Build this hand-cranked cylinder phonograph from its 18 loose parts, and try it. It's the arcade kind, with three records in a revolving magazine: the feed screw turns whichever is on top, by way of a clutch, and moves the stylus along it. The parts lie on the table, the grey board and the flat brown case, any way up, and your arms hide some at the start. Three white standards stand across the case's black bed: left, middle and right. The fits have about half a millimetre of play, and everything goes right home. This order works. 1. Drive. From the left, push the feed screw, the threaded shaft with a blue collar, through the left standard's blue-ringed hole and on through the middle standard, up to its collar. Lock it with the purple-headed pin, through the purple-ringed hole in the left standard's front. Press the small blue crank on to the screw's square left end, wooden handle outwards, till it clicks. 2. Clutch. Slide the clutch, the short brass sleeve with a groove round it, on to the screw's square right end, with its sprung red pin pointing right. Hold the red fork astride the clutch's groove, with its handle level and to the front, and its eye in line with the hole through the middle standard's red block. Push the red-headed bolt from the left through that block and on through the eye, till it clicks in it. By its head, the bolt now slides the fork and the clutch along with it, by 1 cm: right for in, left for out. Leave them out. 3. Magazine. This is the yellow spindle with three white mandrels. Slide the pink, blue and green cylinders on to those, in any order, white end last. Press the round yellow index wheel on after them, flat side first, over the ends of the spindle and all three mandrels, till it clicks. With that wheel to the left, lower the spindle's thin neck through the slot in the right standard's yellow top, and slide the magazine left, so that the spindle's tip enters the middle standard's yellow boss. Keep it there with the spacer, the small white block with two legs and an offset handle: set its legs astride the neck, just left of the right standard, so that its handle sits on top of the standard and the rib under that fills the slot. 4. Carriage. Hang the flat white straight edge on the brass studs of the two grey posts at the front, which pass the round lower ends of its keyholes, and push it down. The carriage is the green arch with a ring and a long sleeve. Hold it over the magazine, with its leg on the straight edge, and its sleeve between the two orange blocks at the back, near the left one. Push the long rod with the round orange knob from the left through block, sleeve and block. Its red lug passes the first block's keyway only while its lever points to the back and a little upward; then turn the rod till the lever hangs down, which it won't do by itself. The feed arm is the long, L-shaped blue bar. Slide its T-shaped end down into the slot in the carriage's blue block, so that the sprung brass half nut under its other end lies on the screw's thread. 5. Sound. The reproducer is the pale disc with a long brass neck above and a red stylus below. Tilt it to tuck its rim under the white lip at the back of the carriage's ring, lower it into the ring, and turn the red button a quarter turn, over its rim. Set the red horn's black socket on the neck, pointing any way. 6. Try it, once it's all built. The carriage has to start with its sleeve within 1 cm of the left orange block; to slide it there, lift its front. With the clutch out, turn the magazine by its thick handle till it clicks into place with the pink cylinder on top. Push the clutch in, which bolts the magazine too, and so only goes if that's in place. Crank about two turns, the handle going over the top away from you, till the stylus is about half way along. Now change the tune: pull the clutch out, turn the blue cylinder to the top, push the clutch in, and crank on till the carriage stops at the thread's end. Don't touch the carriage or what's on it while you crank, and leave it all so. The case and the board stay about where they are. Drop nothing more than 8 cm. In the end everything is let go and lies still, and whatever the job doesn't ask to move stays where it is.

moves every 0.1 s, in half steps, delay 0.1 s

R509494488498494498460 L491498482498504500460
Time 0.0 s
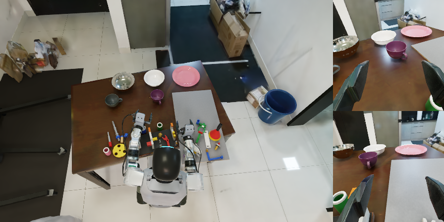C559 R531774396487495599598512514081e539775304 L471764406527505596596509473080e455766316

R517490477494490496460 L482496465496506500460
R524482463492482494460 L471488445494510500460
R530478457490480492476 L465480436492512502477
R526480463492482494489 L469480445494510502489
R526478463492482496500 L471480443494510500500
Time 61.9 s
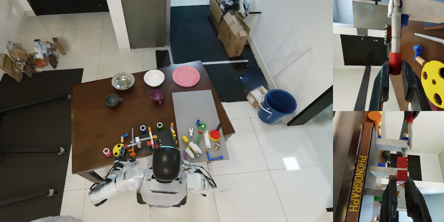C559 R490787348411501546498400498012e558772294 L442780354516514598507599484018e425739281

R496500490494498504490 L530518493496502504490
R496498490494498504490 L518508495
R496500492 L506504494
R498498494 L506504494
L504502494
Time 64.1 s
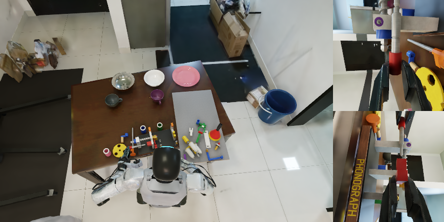C559 R488786349411501545500400501012e557772295 L447784354518516597503599483018e426743281

R494496508
R496496510
R498496510
R498496510
R499496512
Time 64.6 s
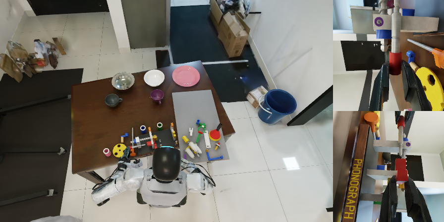C559 R488786350411501545500400501012e557772296 L447784354518516597503599483018e426743281

R497494512
R497494514
R499494512
R499494512
R499492512
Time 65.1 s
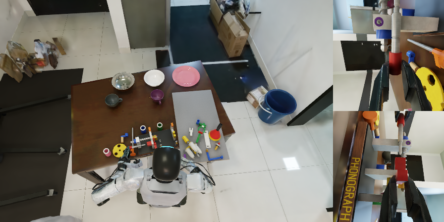C559 R487785351411501545499400501012e556772297 L447784354518516597503599483017e426743281

R499492514
R499490514502502502490
R501490514
R501492512
R502494510
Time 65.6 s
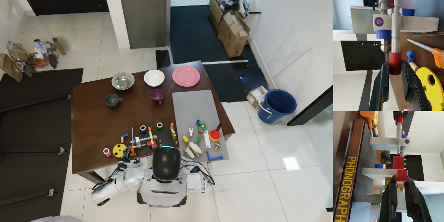C559 R487784353411501545500400501012e556772298 L447784354518516597503599483017e426743281

R502494508
R502494508
R500494508
R500494508
R502496506
R500498504
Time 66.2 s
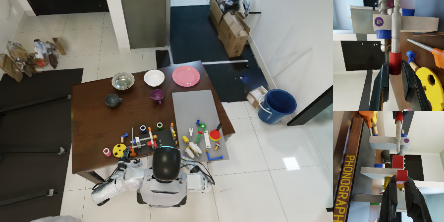C559 R487784353411501545500400501012e556772299 L447784354518516597503599483017e426743281

hold
hold
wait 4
L506500500498498500490
L514500499
L520500503
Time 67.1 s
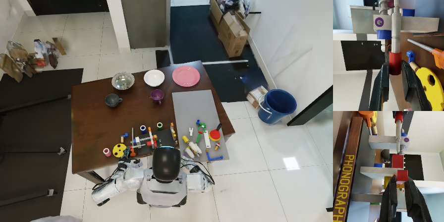C559 R487784354411500545500400501012e556772299 L448784354518516597503598483017e426744281

L522502505
L522502505
L522500505
L522500505
L522500507
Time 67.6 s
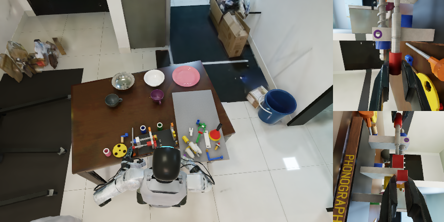C559 R487784354411500545500400501012e556772299 L452784354517517597504598482017e428746281

L524500507
L524500507
L524500505
L524498505
L516498503
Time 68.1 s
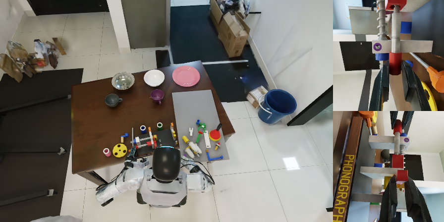C559 R487784354411500545500400501012e556772299 L457785355517517597503598482017e429749281

L516498503
L516500505
L518500505
L522500505
L528500503498504496490
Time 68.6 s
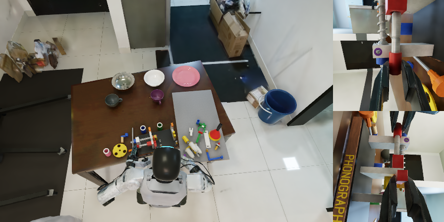C559 R487784354411500545500400501012e556772299 L458784356515517598502598483017e430751282

L532498505498506496490
L530498503498508494490
L530496503500510494490
L530496501500510492490
L530498501500510492490
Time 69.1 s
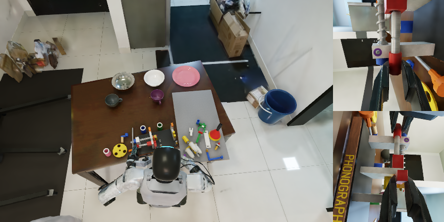C559 R487784354411500545500400501012e556772299 L458785357512517598501598483018e431752282

L530498501500510492490
L530498501498510492490
L530498501498510492490
L530498501498510492490
L530496501500512492490
L524496501500510494490
L518496499500510494490
L514496497500510494490
L510498496498508494490
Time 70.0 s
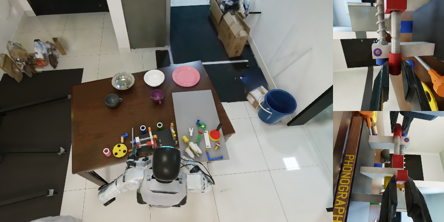C559 R487784354411500545500400501012e556772299 L458785357512518598501598482018e431752282

L510502494498506494490
L510508494496506494490
L510504498498504496490
L508500500
L510494504502504496490
